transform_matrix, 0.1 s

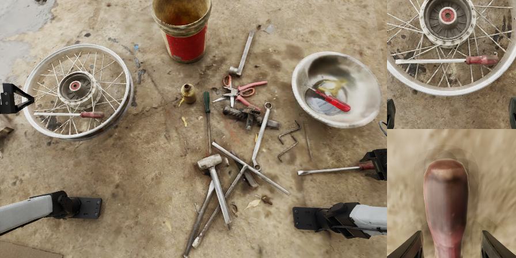R 182 -631 13, -1 1 -100, -99 -12 1, 49. L 277 486 300, 44 -1 -90, 0 -100 2, 98. Camera 72 -3 722, 32 3 -95, 4 -100 -2
right matrix: 0.119 -0.993 -0.008 0.182 -0.993 -0.119 0.015 -0.631 -0.015 0.006 -1.000 0.013; gripper: 0.049
left matrix: 0.899 0.004 0.438 0.277 0.011 -1.000 -0.013 0.486 0.438 0.017 -0.899 0.300; gripper: 0.098

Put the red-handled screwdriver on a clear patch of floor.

right matrix: 0.128 -0.992 0.002 0.184 -0.992 -0.128 0.014 -0.630 -0.013 -0.004 -1.000 0.010; gripper: 0.048
